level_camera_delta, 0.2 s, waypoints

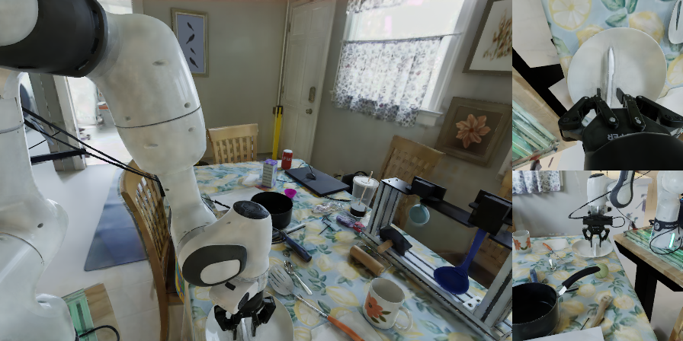R 10 592 394, 0 100 0, 97 0 23, 42. Camera 626, 3 40 92, 100 -7 0

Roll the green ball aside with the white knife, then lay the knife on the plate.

R503510498500500500499
